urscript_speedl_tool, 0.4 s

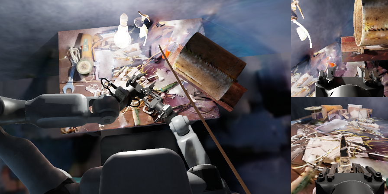R -5 1326 343, -58 51 63, 73 0 68, 38. L 16 993 327, 54 58 62, 76 0 -66, 59. Camera 1339, 0 97 24, 100 0 0

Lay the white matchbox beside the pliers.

speedl(in_tool([0.054, -0.004, -0.118, 0.01, 0.01, -0.01]), a=5) # right
rq_move(142) # right
speedl(in_tool([0.000, 0.000, 0.000, 0.00, 0.00, 0.00]), a=5) # left
rq_move(83) # left
